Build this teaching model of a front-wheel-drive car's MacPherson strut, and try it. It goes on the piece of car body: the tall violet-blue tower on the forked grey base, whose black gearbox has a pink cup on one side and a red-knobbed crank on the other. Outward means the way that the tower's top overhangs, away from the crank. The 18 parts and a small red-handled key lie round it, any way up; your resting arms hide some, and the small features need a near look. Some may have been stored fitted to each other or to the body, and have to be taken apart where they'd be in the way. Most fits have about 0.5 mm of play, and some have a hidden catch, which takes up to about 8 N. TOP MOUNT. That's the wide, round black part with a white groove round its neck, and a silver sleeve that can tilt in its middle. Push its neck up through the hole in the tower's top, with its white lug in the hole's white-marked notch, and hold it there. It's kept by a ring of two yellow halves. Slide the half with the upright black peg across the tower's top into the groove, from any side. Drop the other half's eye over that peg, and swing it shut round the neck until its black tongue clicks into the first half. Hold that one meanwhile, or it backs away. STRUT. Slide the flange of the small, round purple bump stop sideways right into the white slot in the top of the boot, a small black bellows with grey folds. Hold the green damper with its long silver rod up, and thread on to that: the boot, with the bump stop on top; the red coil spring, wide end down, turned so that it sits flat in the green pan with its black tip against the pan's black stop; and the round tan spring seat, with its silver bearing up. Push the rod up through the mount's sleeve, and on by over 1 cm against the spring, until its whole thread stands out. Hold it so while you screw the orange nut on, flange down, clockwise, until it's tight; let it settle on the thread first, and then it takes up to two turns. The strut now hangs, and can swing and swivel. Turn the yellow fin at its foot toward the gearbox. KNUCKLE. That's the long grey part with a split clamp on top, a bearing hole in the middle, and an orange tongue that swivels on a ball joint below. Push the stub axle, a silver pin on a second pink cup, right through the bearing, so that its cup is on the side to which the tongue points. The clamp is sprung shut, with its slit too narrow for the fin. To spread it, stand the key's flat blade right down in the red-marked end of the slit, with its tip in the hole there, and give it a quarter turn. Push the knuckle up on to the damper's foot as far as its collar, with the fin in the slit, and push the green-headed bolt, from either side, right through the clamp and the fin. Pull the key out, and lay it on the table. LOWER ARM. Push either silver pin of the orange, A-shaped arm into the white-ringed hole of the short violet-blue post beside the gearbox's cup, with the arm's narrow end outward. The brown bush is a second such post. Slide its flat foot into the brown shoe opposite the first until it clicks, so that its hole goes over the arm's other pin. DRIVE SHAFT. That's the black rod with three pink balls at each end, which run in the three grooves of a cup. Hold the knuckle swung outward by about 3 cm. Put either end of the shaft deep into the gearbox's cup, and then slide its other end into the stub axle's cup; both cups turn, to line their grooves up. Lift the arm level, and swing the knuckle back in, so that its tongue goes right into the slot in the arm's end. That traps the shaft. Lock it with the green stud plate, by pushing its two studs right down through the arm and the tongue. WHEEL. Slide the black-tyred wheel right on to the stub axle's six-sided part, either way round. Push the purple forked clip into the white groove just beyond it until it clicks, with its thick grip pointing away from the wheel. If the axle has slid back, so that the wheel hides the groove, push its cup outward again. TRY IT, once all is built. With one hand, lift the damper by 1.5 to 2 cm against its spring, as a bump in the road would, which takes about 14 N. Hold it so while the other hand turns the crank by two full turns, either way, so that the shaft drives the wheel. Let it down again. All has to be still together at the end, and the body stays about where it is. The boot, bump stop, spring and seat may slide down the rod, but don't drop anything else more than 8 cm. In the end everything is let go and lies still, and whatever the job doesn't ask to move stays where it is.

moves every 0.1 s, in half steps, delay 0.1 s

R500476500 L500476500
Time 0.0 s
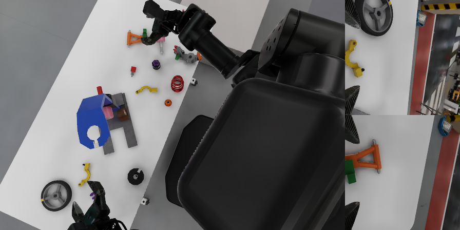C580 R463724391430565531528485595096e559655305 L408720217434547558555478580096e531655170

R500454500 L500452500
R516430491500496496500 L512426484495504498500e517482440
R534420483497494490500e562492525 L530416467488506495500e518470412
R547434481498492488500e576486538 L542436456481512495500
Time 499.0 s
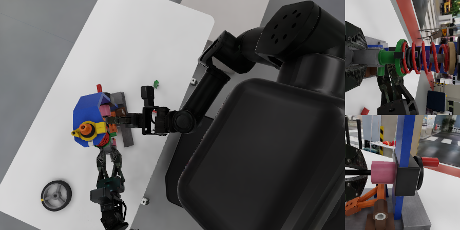C580 R432715283411545509546588513011e547649321 L439708255479535591597499523026e504642141

R503500496e507506492
Re507504492
hold
hold
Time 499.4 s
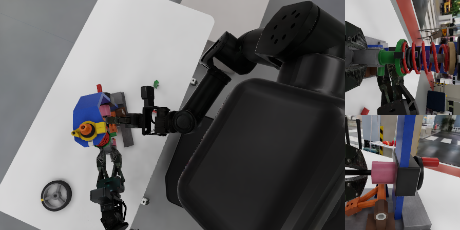C580 R433715283412546509546588512011e548650320 L439708255479535591597499523026e504642141

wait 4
R502502499499500507490
R502502499497500515490
R503502498495500524490
R504502500495500528490
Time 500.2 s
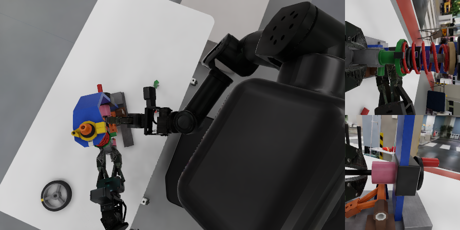C580 R433715283408538508539591511011e550651318 L439708255479535591597499523026e504642141

R504502500493500529490
R502502499493500529490
R501502502494500531490
R501502502494500531490
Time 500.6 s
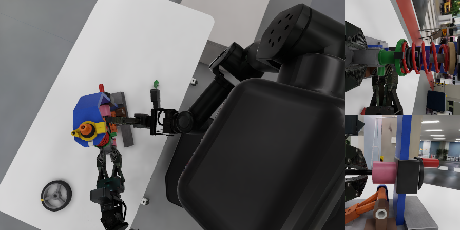C580 R433715283402517506518598507011e553653312 L439708255479535591597499523026e504642141

R499502503494500531490
R498502501494500531490
R497502502496500525490
R496502500496500518490
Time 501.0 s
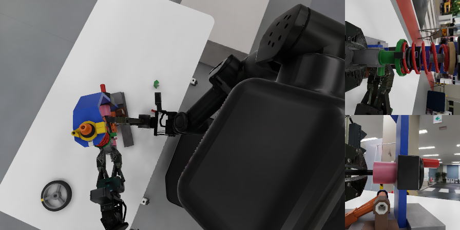C580 R434715282400495505495600502011e550655303 L439708255479535591597499523026e504642141

R495502503499500510490
R495500503
R495500503
R496500505
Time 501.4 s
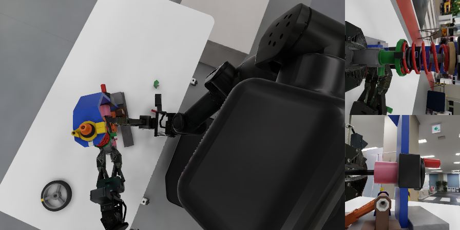C580 R433716282401489505489599502011e546655299 L439708255479535591597499523026e504642141

R496500505
R496500505
R496500505
R496500505
R496500505
R496500505
R496500505
R496500505
R496500505
R493500504
R491500505
R490500506
R490498506
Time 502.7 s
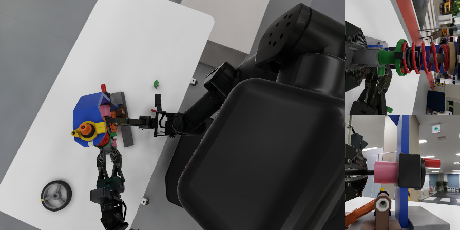C580 R433716282401488505489599502011e546655298 L439708255479535591597499523026e504642141

R490498506
R492498507
R492498507
R492498507
R492498507
R492498507
R492498507
R492498507
R492498507
R492498507
R492498507
R492498507
R492498507
R494500506502502492490
R495500503503502485490
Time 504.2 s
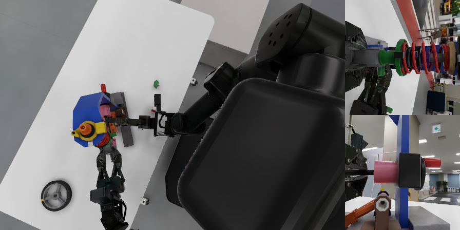C580 R432716282401490505490599502011e546655299 L439708255479535591597499523026e504642141

R503500501504502482490
R504502500505500481490
R504500500503500489490
R504500500
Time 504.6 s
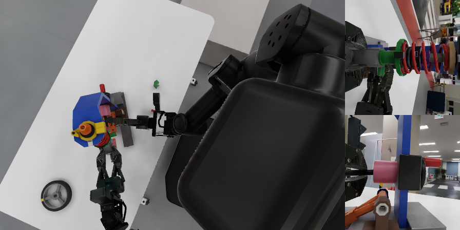C580 R432716282400502506502600505011e550655304 L439708255479535591597499523026e504642141

hold
hold
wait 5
R501502502498498508490
R501500502494498515490
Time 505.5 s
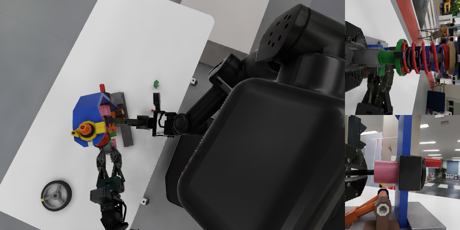C580 R433716282400501506501600505011e551655305 L439708255479535591597499523026e504642141

R497504504496500509490
R497504504
R497502502500502496490 L498500501
R497502502499502494490
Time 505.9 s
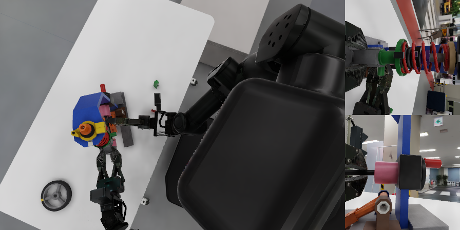C580 R433715282400495505495600503011e549655302 L439708255479535591597499523026e504642141

R498502501497500499490
R498502501497498504490 L499500503
R498502501497498504490
R499502498497498504490 L499500503503500501490
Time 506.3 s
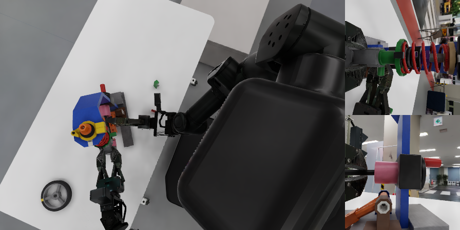C580 R433715282400494504494600502011e549655302 L439708255479535591597499523026e504642142

R499502498500500500490 L499500503
L499500503
R498502497503502496490
R498502497503502494490 L499500503
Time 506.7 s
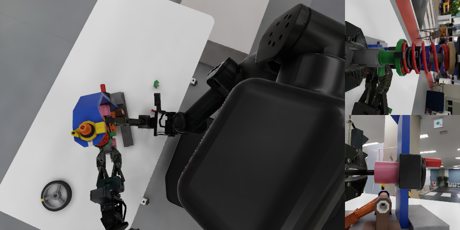C580 R433715282400493504493600502011e549655302 L439708255479535591597499523026e504642142

R498502497500502491490e501498513
R500502496498502492490 L499500503
R500500496498500497490
R500500496496498500490 L499500503503500501490
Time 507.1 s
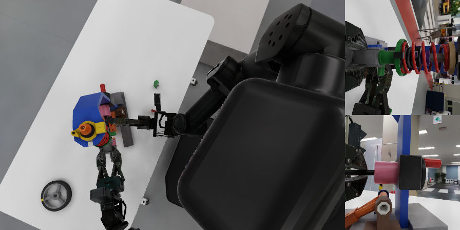C580 R433715282400497506497600503011e549655303 L439708256479535591597499523026e504642142

R502502495
R502502495499498503490
R501502493
R500502496
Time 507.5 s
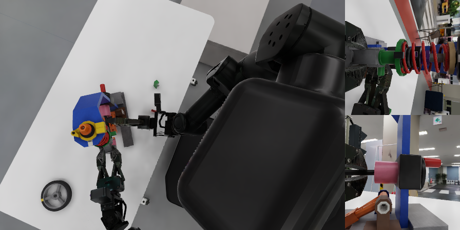C580 R433716282400496506496600503011e549655303 L439708256479534592597499523026e504642143

R500502496
R500500496
R502500495
R501502493
R502502495
R500500496
R500500496
R502502495
R502502495
R500500496
R500500496
R502502495 L502500499
R502502495 L503498496497500499490
R500500496 L505498497498500497490
R500500496 L511498499501500493490
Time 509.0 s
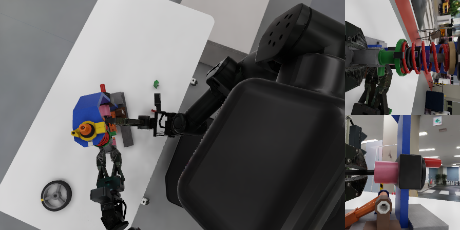C580 R433716282400495505496600503011e548655303 L439708256479534591597499523026e504642143

R500502496 L509500500
R500502496 L506500499
R500500496 L504500500
R500500496 L504500500
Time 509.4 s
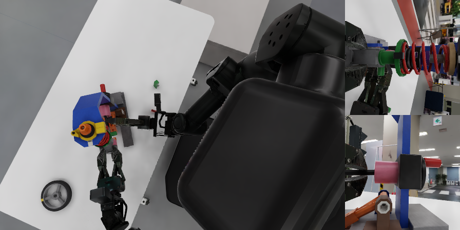C580 R433716282400495505495600503011e548655303 L439708256479535592597497523026e504642142

R500500496
R500500496
R501500497
hold
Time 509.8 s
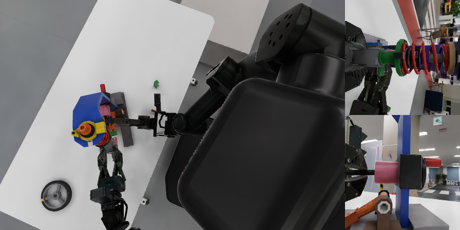C580 R433716282400495505496600503011e548655303 L440708256480535592597496523026e504642142

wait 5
L501500502
hold
L499498503503500501490
L499500503
L497500504
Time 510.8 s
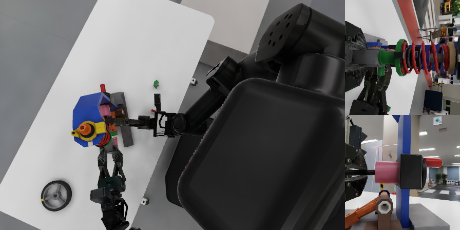C580 R433716281400496505496600502011e548655303 L440708256480534592597496523026e504642142

L497502504
L497502504
L500502504
L502502503503500501490
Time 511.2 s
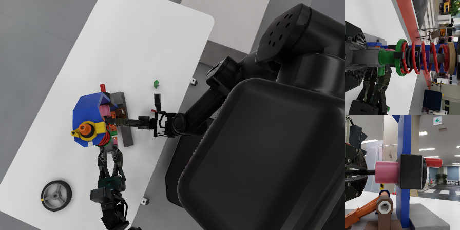C580 R433716281400496505496600502011e548655303 L440708256480533592597496523026e504643143

L500500504
L500500504
L500500504
L498500505
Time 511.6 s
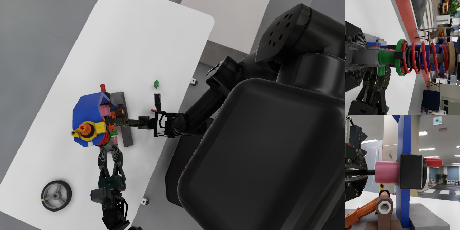C580 R433716281400496505496600502011e548655303 L440708257480532592597496523026e504643143

L498500505
L500500504503500501490
hold
hold
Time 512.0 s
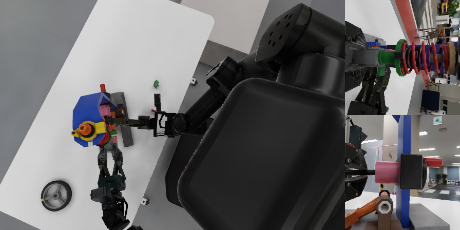C580 R433716281400496505496600502011e548655303 L440708257479532593597496523026e504643144

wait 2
R500502496
R501502493
R502500492
R503500489
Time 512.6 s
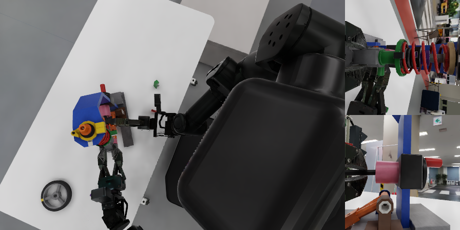C580 R433716281400495505496600502011e548655303 L440708257479532593597496523026e504643144

R501502490 L500500500
R500502496 L497500499499500503490
R498502497 L496500500
R498502497 L495500498
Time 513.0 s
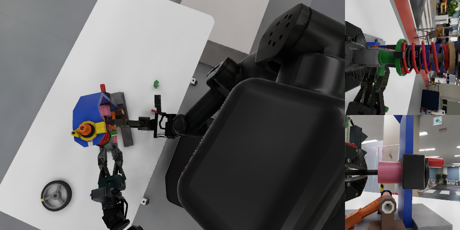C580 R433716280400495505495600502011e548655302 L440708257480531593597497523026e504644144

L495500498
L495500498
L496500497
L496500497
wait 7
R501502497
R502502499
R502502499500500500514
R502502499500500500507
R502502499500500500505
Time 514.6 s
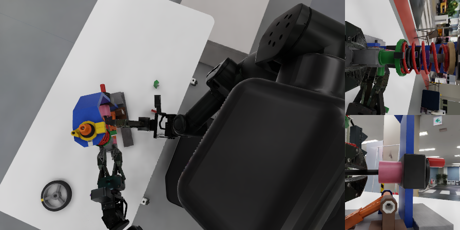C580 R433716280400496505496600502015e548655302 L439708257479531593597497523026e504644144

R499496503
R499496503
R499496503
R499496503
R497496504
R497496504
R497498504
R499498503
hold
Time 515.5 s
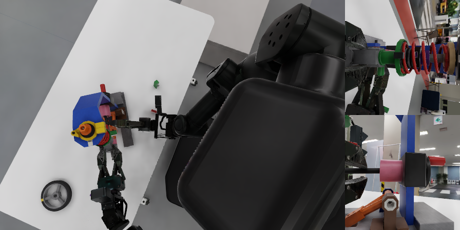C580 R434716279400496505496600502018e549655302 L439708257479531593597497523026e504644144

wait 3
R514498501
R530498500
R553506500504500495500
R561510498506500490500
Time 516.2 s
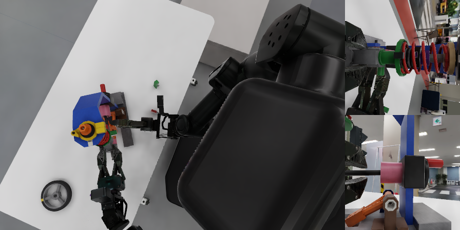C580 R437715280400496505496600502018e551655303 L439708257479531593597497523026e504644144

R544512496504500491500
R520514496508502482500
R505518497514504472500
R502516495516504471500
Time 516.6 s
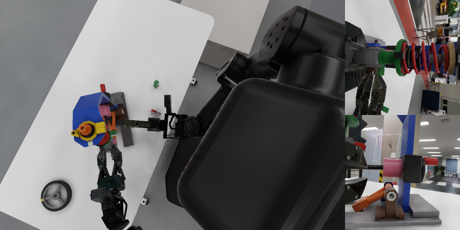C580 R444719280401508508508599508018e557655307 L439708257479531593597497523026e504644144

R497516495516502471500
R496512493516502471500
R495512496517504470500
R494512494516502471500
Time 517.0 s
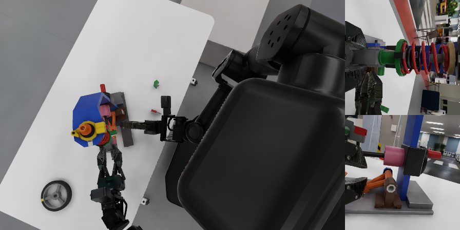C580 R444724281406530514532593519018e554654310 L439708257479531593597497523026e504644144

R492508490516502475500
R492502493510500485500e480500493
R491504489508500486505e480498493
R501516502511504478505
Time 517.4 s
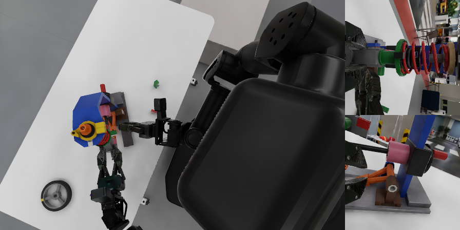C580 R443726280412544519548584527018e548653310 L439708257479531593597497523026e504644144

R494506494511502483500
R491502496510500485500
R494506497509500483500
R493502499507500492500
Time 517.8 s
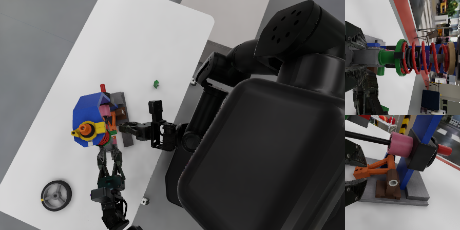C580 R444729280420555525561573531022e542652309 L439708257479531593597497523026e504644144

R492496498e501502493
Re508504493
R504506500
R504504500
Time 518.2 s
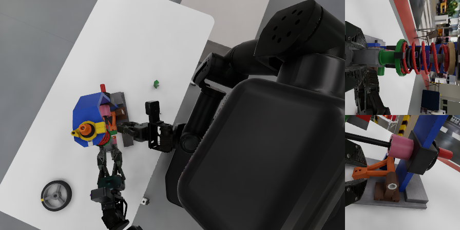C580 R442728280421556526562572532022e541652308 L439708257479531593597497523026e504644144

hold
hold
R489510501
R478520505501502502500
R483512507
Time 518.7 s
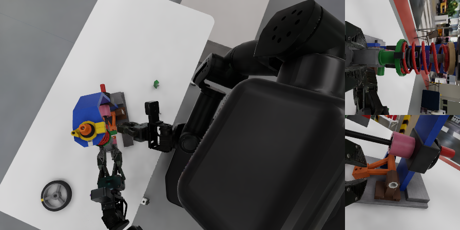C580 R441730280421556526562572533022e541652307 L439708257479531593597497523026e504644144

R487510505
R482512505
R482510508
R484508504
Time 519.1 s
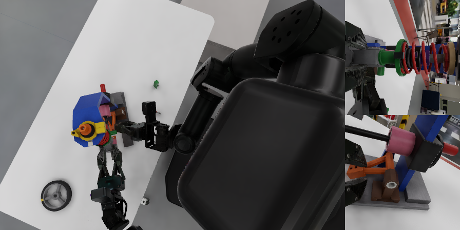C580 R438733281421556526562572532022e539653304 L439708257479531593597497523026e504644144

R485506506
R487504505
R487504505
R485506506
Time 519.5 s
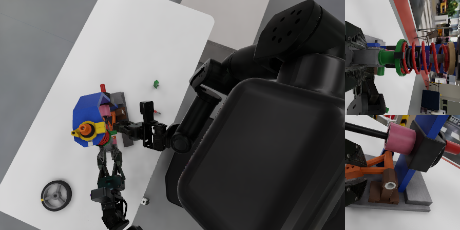C580 R436734282421555527561572532022e538653303 L439708257479531593597497523026e504644144

R490506506
R496506505
R500506504
R502506503499500498478
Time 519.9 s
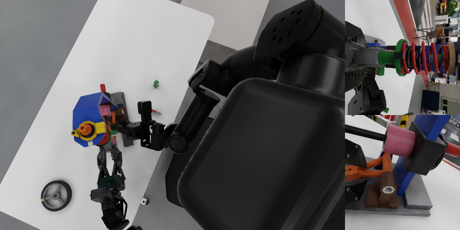C580 R434734282421555527561573532022e537652302 L439708257479531593597497523026e504644144

R502506503499500498478
R502502503500500500486
R502502503500500500488
R502502503500500500488
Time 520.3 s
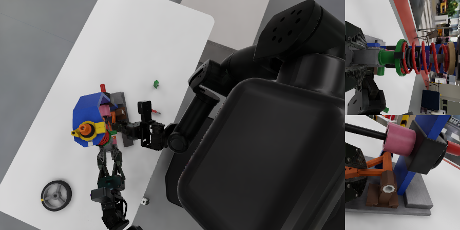C580 R434735282421555526561572532013e537652302 L439708257479531593597497523026e504644144

R501502502499500498488
hold
hold
hold
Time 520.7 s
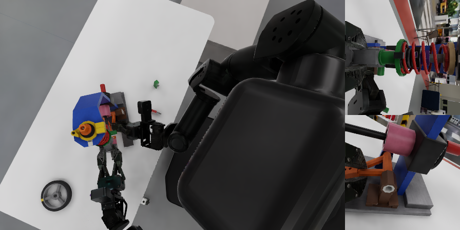C580 R434735282421555526561572532013e538652303 L439708257479531593597497523026e504644144

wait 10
R501500502496500497490
R502498499492500498490
R502496499485502497490
R501494497479502496490
R501492497479500496490
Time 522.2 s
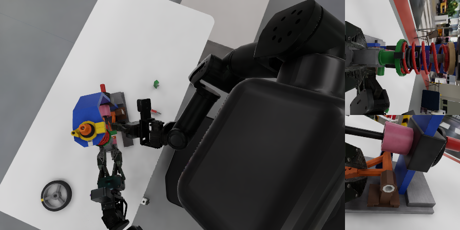C580 R434734282422559522563573526013e538652306 L439708257479531593597497523026e504644144

R501492497479500496490
R502492499479500496490
R502492499479500496490
R502490499479500496490
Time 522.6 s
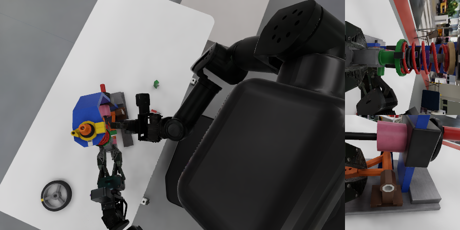C580 R434733281424564512565574515013e541651313 L439708257479531593597497523026e504644144

R502490499479500496490
R502490499479500496490
R502492499479500496490
R501492502479500496490
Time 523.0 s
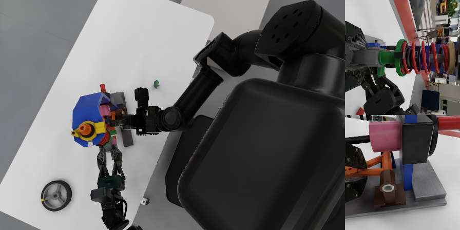C580 R434731280427568502568573504013e543649319 L439708257479531593597497523026e504644144

R501490502479500496490
R501492502485500497490
R502494503487500498490
R502496503493502499490
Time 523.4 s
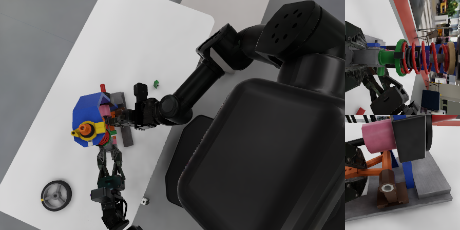C580 R434730280429570493570571495013e545647323 L439708257479531593597497523026e504644144

Re510504497
hold
hold
hold
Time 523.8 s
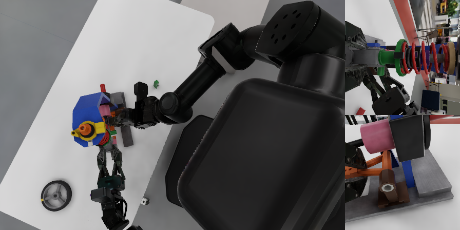C580 R435729280429570491570571493013e547648324 L439708257479531593597497523026e504644144

hold
L498500501500500504490
R501500502499500498490 L497500502
L497500504500500504490
R501498502497500499490 L496500505501502506490
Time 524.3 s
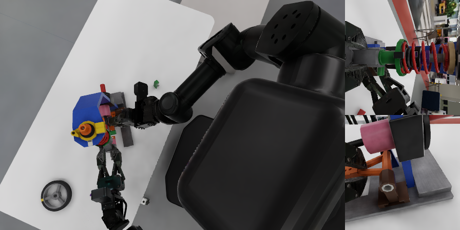C580 R435729280429570491570571493013e547648324 L438708257478531593597499523026e504644144

L500500504
L502498503
L504498503
L504498503
